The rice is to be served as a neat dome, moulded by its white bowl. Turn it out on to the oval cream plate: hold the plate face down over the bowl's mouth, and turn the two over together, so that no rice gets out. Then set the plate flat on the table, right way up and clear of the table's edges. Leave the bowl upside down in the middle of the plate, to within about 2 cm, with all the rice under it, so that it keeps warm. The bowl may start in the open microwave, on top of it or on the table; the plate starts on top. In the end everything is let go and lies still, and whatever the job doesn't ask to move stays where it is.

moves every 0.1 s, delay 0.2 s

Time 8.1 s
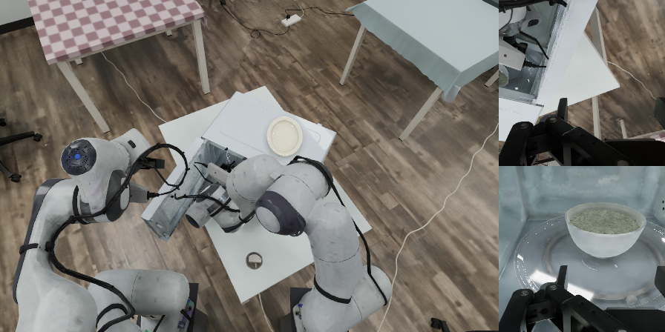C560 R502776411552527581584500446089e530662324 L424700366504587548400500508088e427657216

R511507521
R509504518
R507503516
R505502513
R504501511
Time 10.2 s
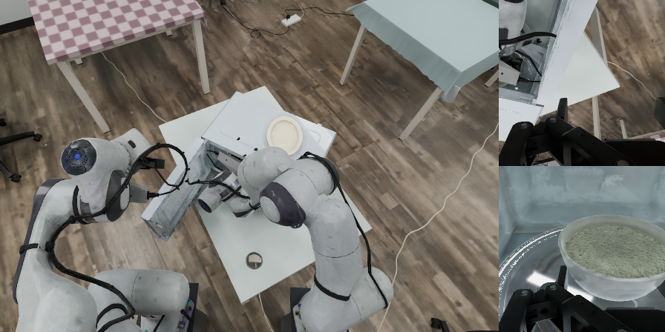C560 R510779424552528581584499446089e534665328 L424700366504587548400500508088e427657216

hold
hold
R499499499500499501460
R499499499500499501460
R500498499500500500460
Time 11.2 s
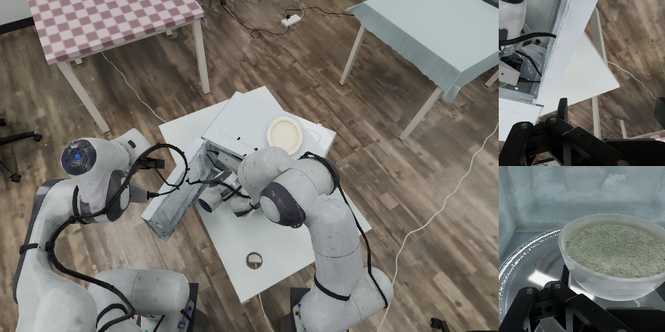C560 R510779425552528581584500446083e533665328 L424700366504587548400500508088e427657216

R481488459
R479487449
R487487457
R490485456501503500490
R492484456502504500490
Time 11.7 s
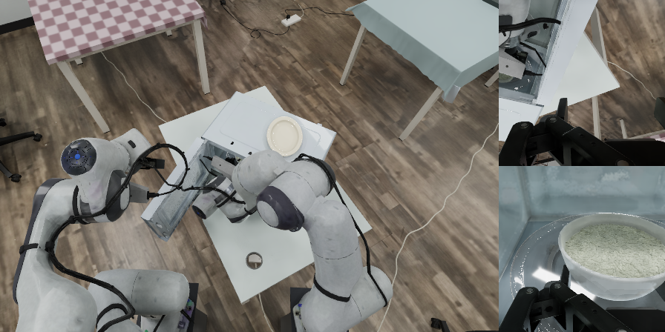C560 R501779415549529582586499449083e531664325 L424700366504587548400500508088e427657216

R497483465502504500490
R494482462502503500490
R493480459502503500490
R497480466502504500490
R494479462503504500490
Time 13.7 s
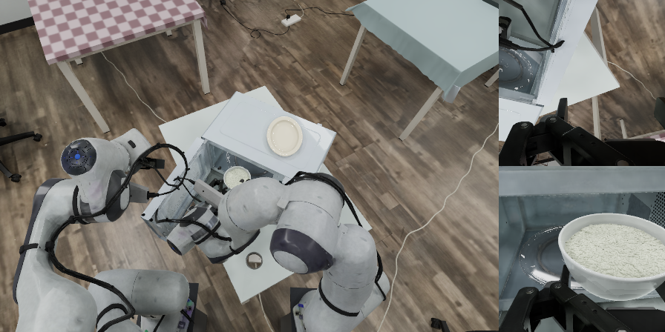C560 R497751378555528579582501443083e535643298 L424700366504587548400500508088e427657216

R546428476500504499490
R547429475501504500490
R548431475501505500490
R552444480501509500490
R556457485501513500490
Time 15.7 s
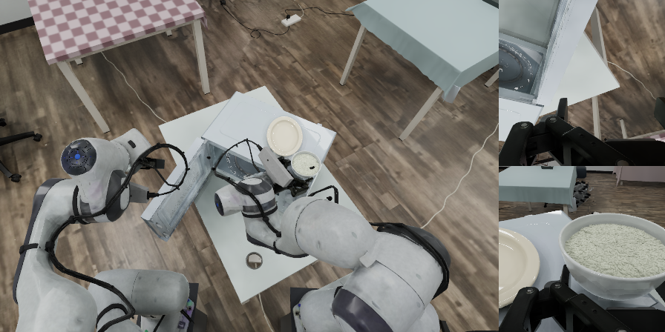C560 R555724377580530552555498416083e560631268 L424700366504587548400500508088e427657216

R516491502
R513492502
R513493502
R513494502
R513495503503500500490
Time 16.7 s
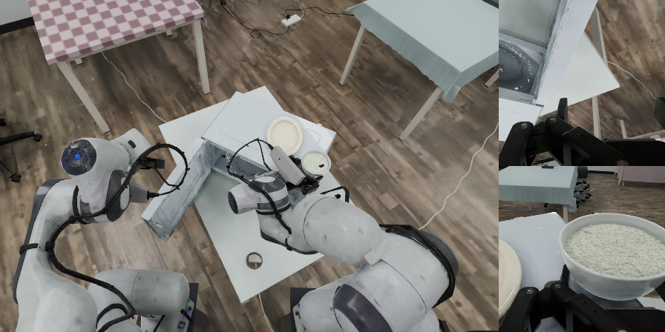C560 R562727379580530552556497417083e561631268 L424700366504587548400500508088e427657216

R505492500504501499490
R505492501504500499490
R505492501503500499490
R505493500
R503493499
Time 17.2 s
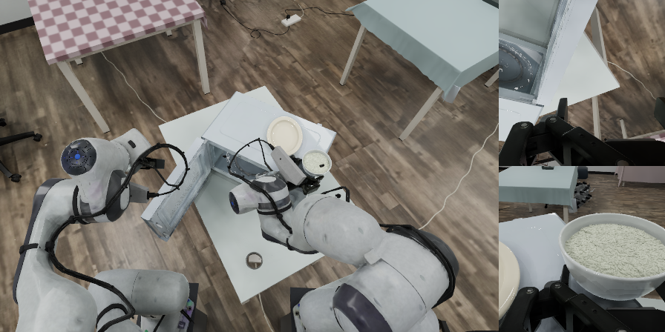C560 R563727380580530553556498417083e561631268 L424700366504587548400500508088e427657216

R502494498
R501494497
R501495497
R501496497
R501497498
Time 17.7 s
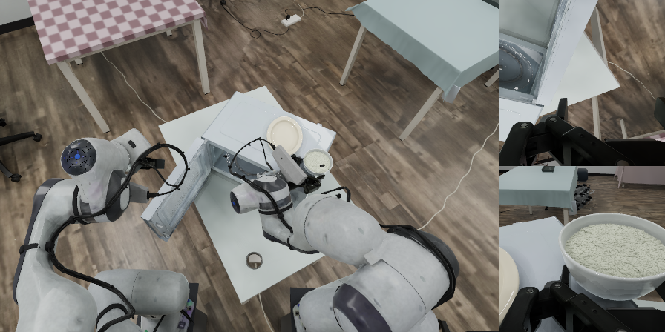C560 R564726380580529553555499417083e561631267 L424700366504587548400500508088e427657216

hold
hold
hold
hold
hold
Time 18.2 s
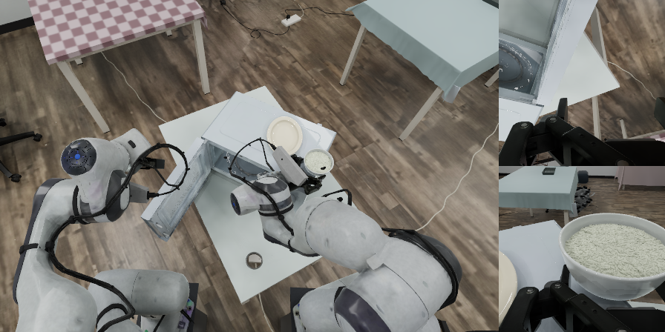C560 R564725379580528553556500417083e562631266 L424700366504587548400500508088e427657216

R500505501
R501507501
R501509501
R500511502
R499513503
R499513503
R498514504
R497514505
R496513505
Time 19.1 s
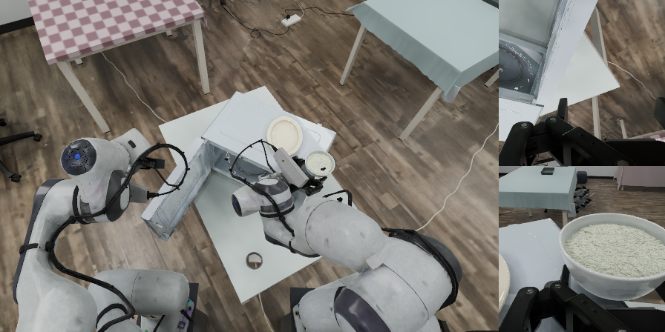C560 R565726378580528553555499417083e562631266 L424700366504587548400500508088e427657216

R496513505
R496512505
R496511506
R496510506
R496510506
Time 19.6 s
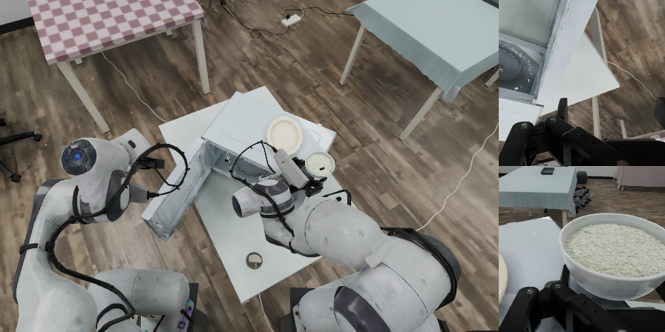C560 R565727378580528553555499417083e561631267 L424700366504587548400500508088e427657216

R496510505
R496507505
R496504505
R497502503
R499501501
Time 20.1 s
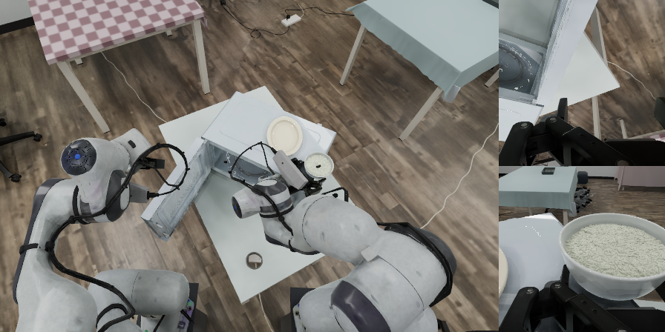C560 R565729379580527553556499417083e561631269 L424700366504587548400500508088e427657216

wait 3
R500501499
R500501499
R500501499
R500501499
R500501499
R500501499
R500501498499500500514
R500501498499500500506
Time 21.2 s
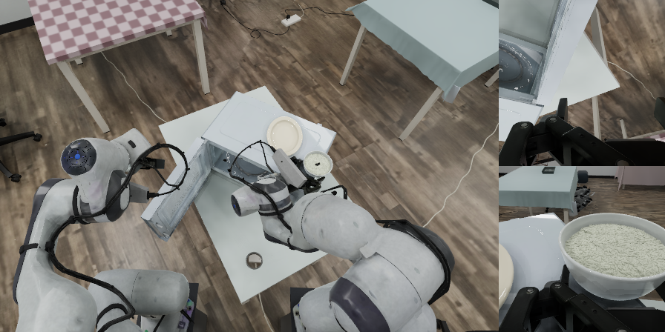C560 R564729380580528553555500417083e560631270 L424700366504587548400500508088e427657216

R498501497499500500506
R496501495
R495501494
R493501492
R491501490
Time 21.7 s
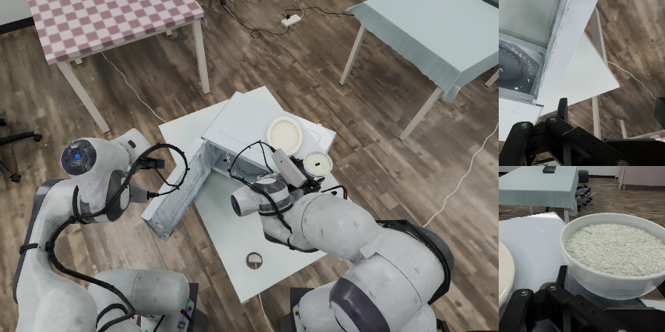C560 R564729380580528554556499417089e560631270 L424700366504587548400500508088e427657216

R490500488
R487499485
R485498482
R481491479
R478484476501502501500
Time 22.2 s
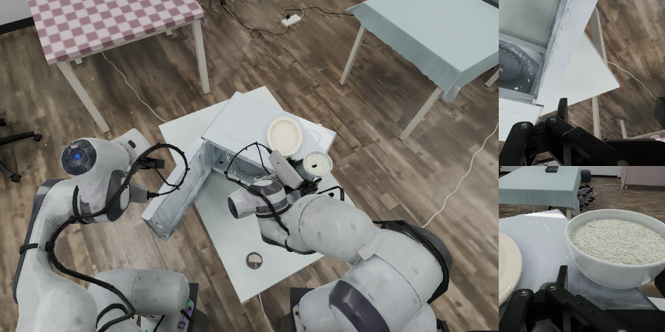C560 R560729378579528554557499418089e560631269 L424700366504587548400500508088e427657216

R481465479504500508500
R486447482507499514500
R494440486509498521500
R499443487510496525500
R504455489509496528500
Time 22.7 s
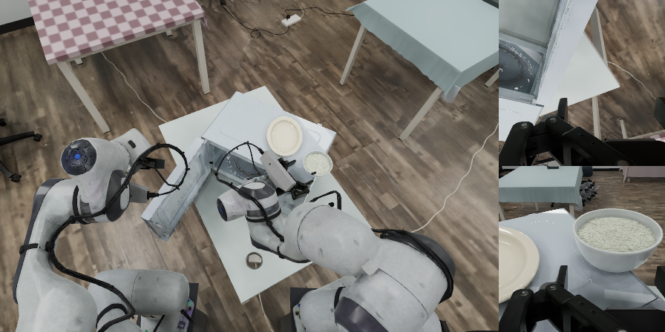C560 R551721375576534556557508418089e563632261 L424700366504587548400500508088e427657216

R507468488507496529500
R508479489504498529500
R506484491501499530500
R505487494499500530500
R503488496498500530500
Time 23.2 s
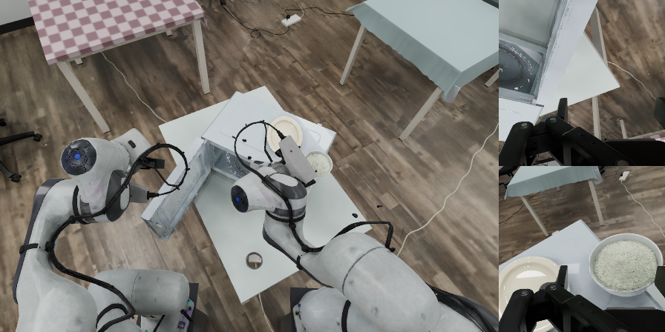C560 R552706376559551563553535422089e576637241 L424700366504587548400500508088e427657216

R502489497496501529500
R501488498495502529500
R499487500493503529500
R499486502492504529500
R498487504490505527500
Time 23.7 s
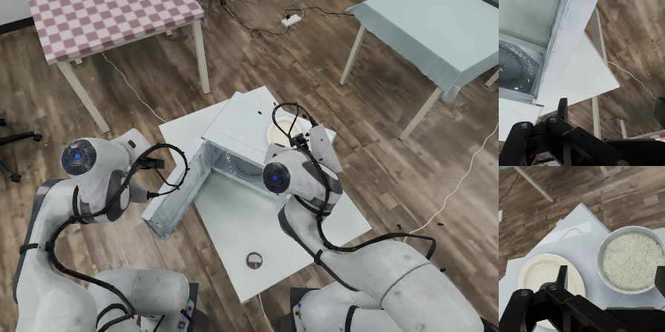C560 R555703378541569560538547421089e584641235 L424700366504587548400500508088e427657216

R498487505488506526500
R497488506487508525500
R498490507484510524500
R497492509482511521500
R497493512481512519500
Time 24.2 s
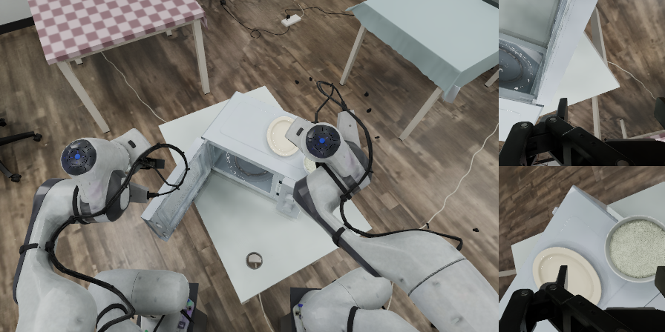C560 R557697381518584551515549414089e590641238 L424700366504587548400500508088e427657216

R496494515480514517500
R497494516479516515500
R497495517480518513500
R497495519481520512500
R496496519485523511500
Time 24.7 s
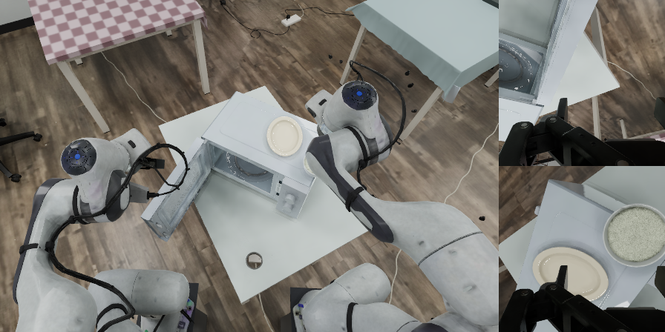C560 R560694385501595530487530405089e589637249 L424700366504587548400500508088e427657216

R496497518488526511500
R495500516492526512500
R495501513496526514500
R496503511499525516500
R497503512501525518500
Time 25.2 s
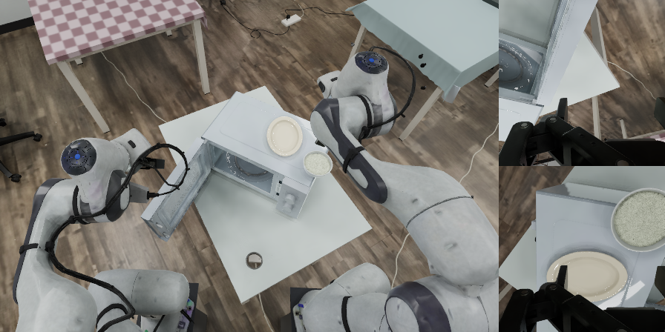C560 R561693393494598521458517411089e584633260 L424700366504587548400500508088e427657216

R497506510501524520500
R496509509501523521500
R494511507500521523500
R493511505500520524500
R492510503498519525500
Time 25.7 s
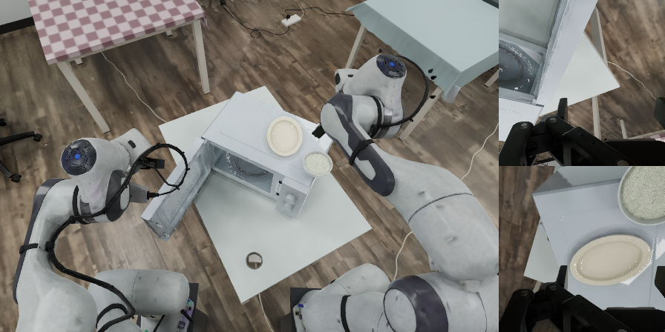C560 R561694399482594528434510425089e584633260 L424700366504587548400500508088e427657216

R492509502497518526500
R491508501495516527500
R490507501493515527500
R488507502491514527500
R486507504490513527500
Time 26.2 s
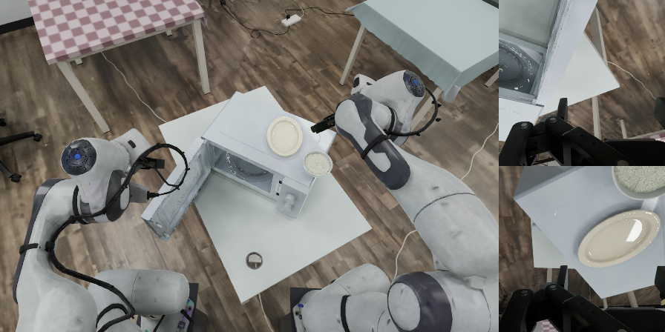C560 R562697403462586535420489441089e586634261 L424700366504587548400500508088e427657216

R486508506488511527500
R486510507486510526500
R487511508484508525500
R487510509483507524500
R488507510483505522500
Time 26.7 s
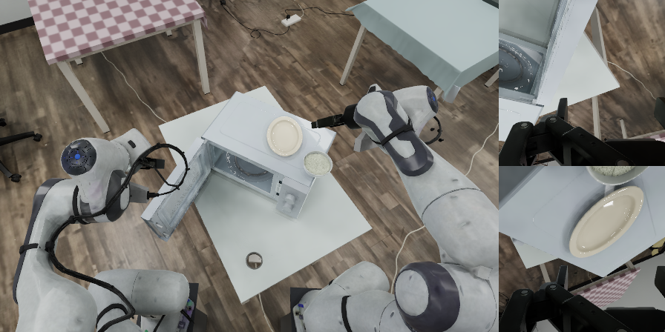C560 R561701405439572534422453459089e589634265 L424700366504587548400500508088e427657216

R489506511483504519500
R490504510485502515500
R491504510486501513500
R491504510486501512500
R491505510486501512500
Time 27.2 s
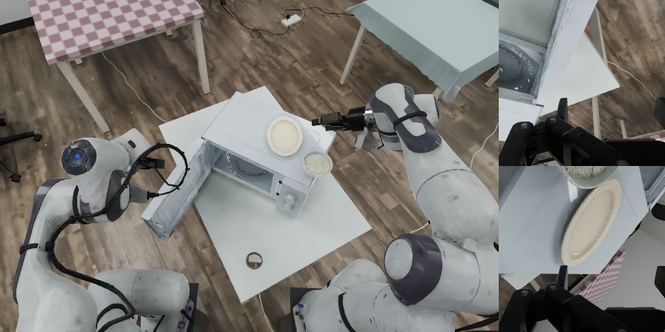C560 R560704406426561528433431472089e587633274 L424700366504587548400500508088e427657216

R492504509488500509500
R493503507492500504500
R493501506495499502500e483501517
R491497504497499502500
R491493501498499503500
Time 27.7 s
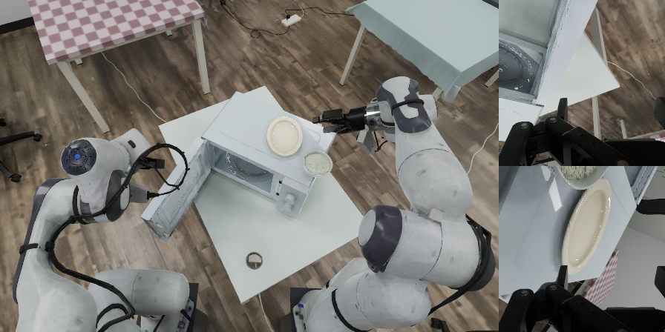C560 R560707409420556522440422483089e578633285 L424700366504587548400500508088e427657216

R492492500498500503500
R494494500498500503500
R496496499498501502500e497500501
R498498499
hold
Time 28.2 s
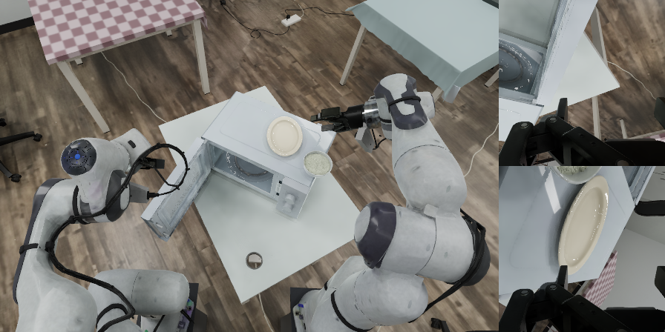C560 R558705409418554521443420483089e577633287 L424700366504587548400500508088e427657216

R501502500
R501503500
R501503500
R500503500
R500502500
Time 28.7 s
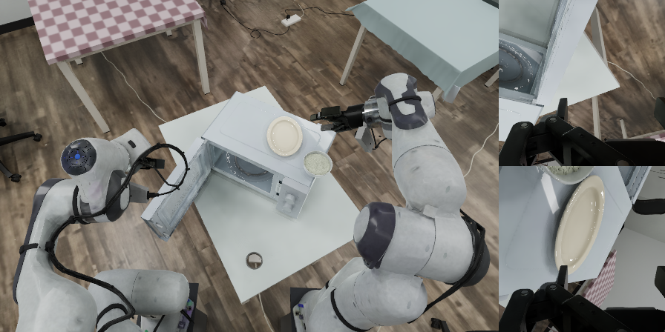C560 R558705409419554521442420484089e577633287 L424700366504587548400500508088e427657216

hold
hold
hold
hold
R500508501495499504460
R500517503490499507460
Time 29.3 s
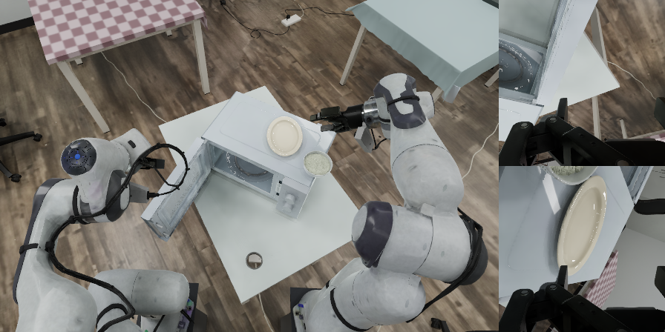C560 R558705409419555521442420485089e574633289 L424700366504587548400500508088e427657216

R503528507486499507460
R506537513484499504467
R505541515485498502482
R502541515486498501492
R500535511491498500500
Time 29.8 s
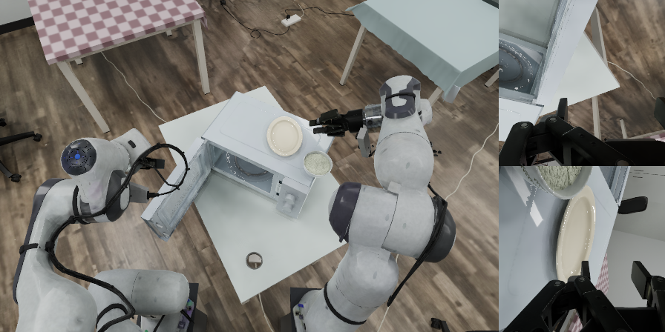C560 R557711409411544513456410498041e566637301 L424700366504587548400500508088e427657216

R499526508495498499500
R497516505
R496509503
R495504502
R494502501
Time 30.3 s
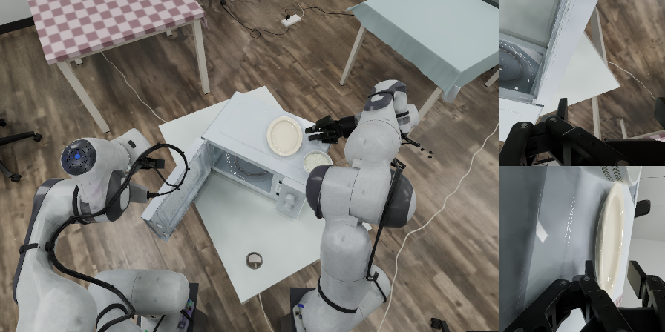C560 R556724412410544508457410506040e559645316 L424700366504587548400500508088e427657216

R493502501
R492503501
R490503501
R489504501
R488504501
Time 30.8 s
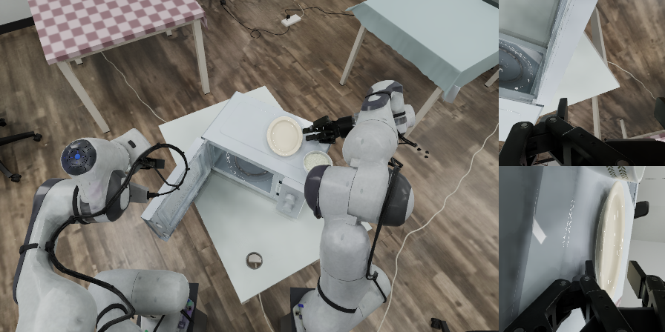C560 R554724412410543507458410506040e559645316 L424700366504587548400500508088e427657216

R488505500e500495492
R488505500e500494491
R489505500
R489505499
R490505499
